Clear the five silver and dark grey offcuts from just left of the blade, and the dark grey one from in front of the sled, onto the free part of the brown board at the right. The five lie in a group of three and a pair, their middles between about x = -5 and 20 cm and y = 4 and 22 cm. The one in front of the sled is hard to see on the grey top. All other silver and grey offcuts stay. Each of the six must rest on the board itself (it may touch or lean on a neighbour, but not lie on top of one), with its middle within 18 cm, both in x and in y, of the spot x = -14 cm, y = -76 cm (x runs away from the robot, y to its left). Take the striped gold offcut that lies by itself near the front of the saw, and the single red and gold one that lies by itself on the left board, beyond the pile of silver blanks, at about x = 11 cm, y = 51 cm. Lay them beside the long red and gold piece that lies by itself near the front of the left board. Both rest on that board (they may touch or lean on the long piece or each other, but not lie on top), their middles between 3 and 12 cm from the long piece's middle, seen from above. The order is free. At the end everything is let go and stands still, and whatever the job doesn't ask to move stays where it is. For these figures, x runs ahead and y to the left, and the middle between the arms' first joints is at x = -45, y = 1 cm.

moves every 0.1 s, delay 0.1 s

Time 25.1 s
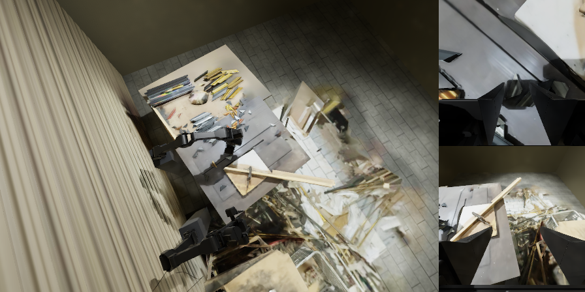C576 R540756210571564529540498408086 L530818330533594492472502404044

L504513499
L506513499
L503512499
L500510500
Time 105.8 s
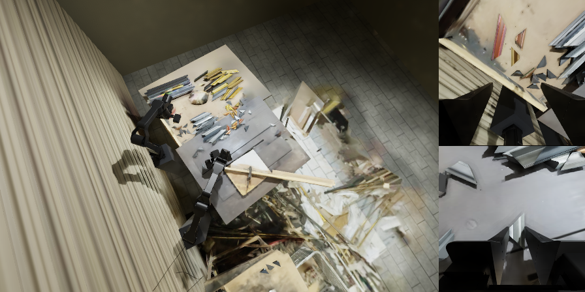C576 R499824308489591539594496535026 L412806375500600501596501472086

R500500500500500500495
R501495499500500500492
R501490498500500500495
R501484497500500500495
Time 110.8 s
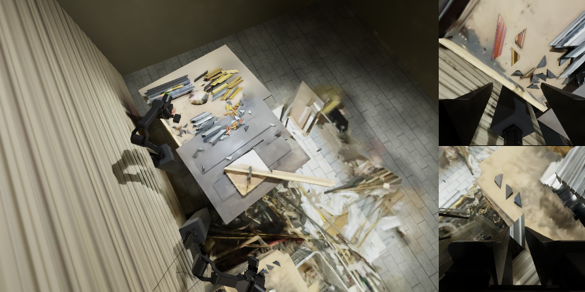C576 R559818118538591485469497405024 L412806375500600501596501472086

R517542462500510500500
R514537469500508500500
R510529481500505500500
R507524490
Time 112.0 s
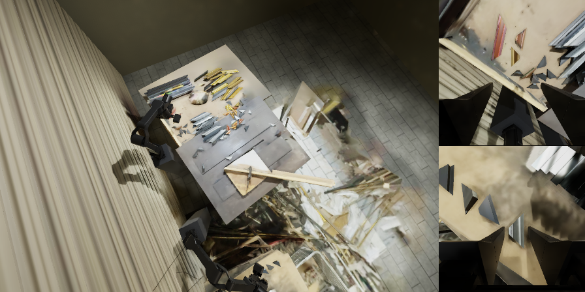C576 R566840105536591480458497409040 L412806375500600501596501472086

hold
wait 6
R497489503
R494478505
R491466516
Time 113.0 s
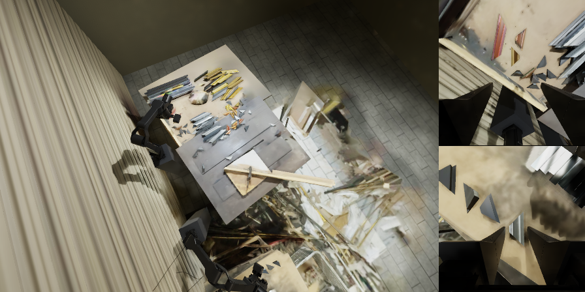C576 R564836106536591481458497409039 L412806375500600501596501472086

R488462528
R485458540
R485457546500499499500
R484461552500497499500
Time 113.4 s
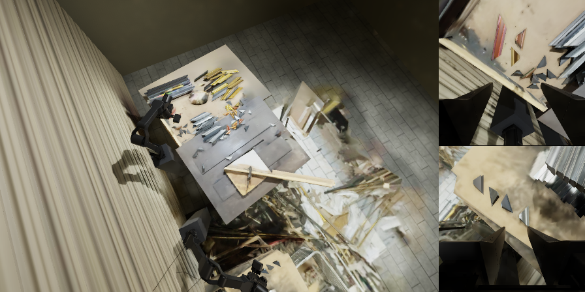C576 R560819120537591480459497409039 L412806375500600501596501472086

R484465555500496499500
R483474559500495499500
R483480561500494499500
R483489563500491499500
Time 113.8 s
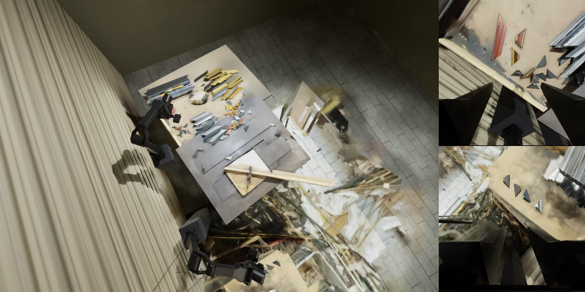C576 R554808144540590483466497406039 L412806375500600501596501472086

R483494565500490499500
R484498565500489499500
R485499566500488499500
R484500565500487499500
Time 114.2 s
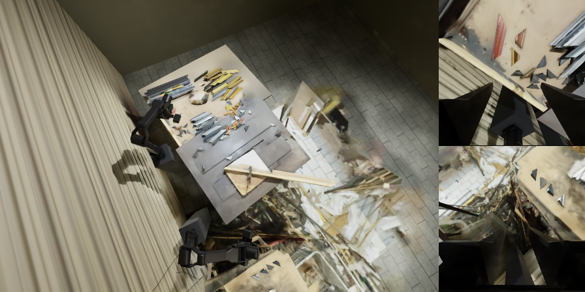C576 R548806170543590489481498402039 L412806375500600501596501472086

R483500566500486499500
R483500566501486499500
R484500566501485499500
R483499566501485499500
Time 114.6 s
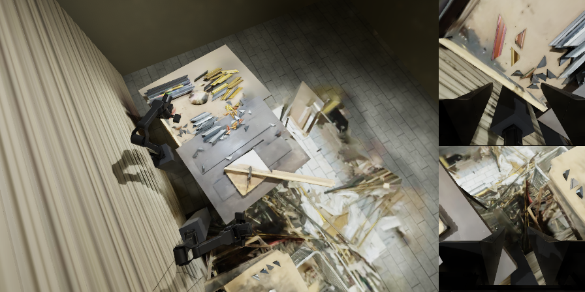C576 R541806197546589499502498400039 L412806375500600501596501472086

R484499565500486499500
R484499566500487499500
R484499566501487499500
R484499566501488499500
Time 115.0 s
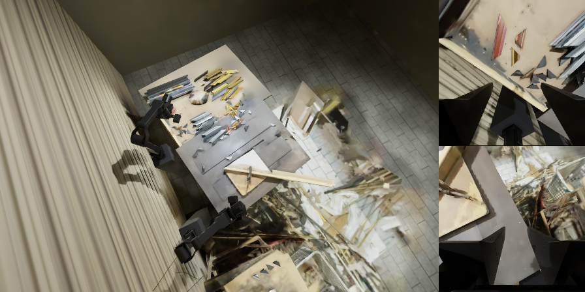C576 R535806224546588509521498402039 L412806375500600501596501472086

R484499565501489499500
R484499565501490499500
R483499565501491500500
R484499565501492500500
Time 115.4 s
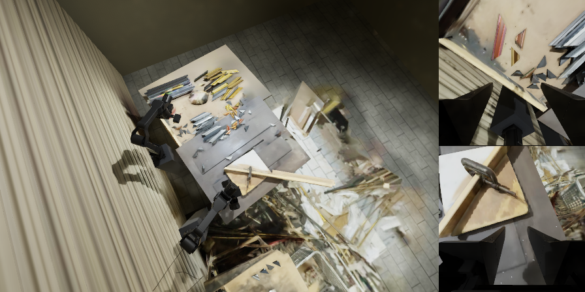C576 R528806251545588516535499407039 L412806375500600501596501472086

R484498565501493499500
R484499565501494499500
R484499565501495500500
R484499565501495500500
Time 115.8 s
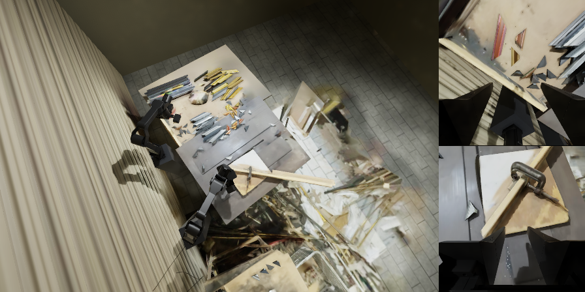C576 R522806277544587521544500410039 L412806375500600501596501472086

R484500565501496499500
R488506557502499499500
R491512549
R499516530
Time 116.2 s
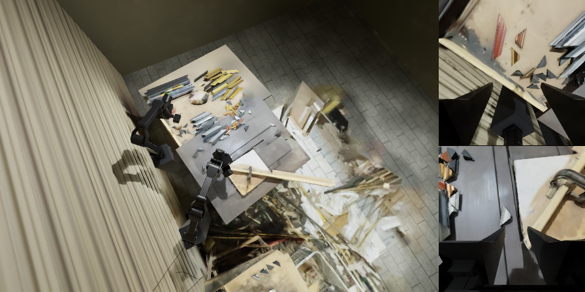C576 R517809301544586524547501412039 L412806375500600501596501472086

R504517516
R504510506
R502503502
hold
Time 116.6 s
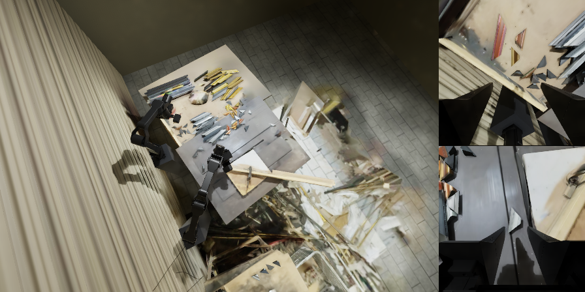C576 R518814305544587524546501411039 L412806375500600501596501472086

hold
hold
R503507502
R505515503
R506516503
